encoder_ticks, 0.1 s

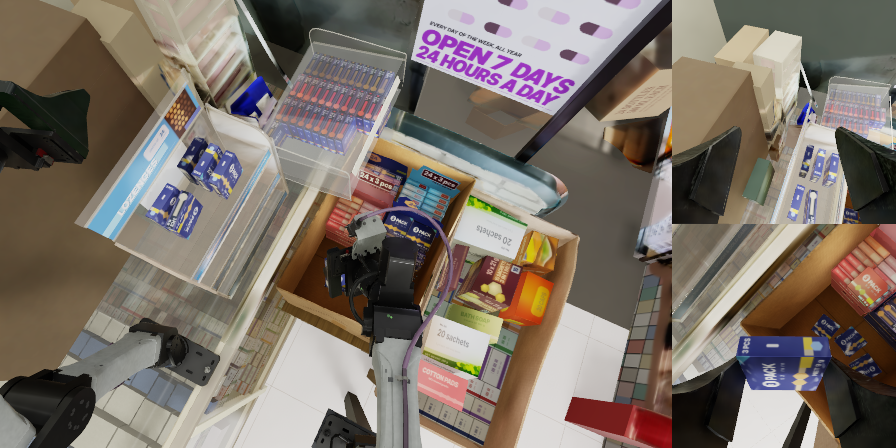R joints 20 83 54 -18 -32 -8, 308 -31 453, 37 69 -63, 70 -65 -30, 68. L joints 17 71 125 -59 -3 0, 256 315 875, 94 33 -8, 34 -94 0, 87. Camera 159 -87 1228, 27 13 -95, 43 -90 0
2271,2997,2662,1844,1685,1962,68,2236,2859,3473,1380,2010,2043,87

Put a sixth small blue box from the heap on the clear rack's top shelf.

2302,2905,2685,1857,1570,1926,64,2236,2859,3473,1380,2010,2043,87
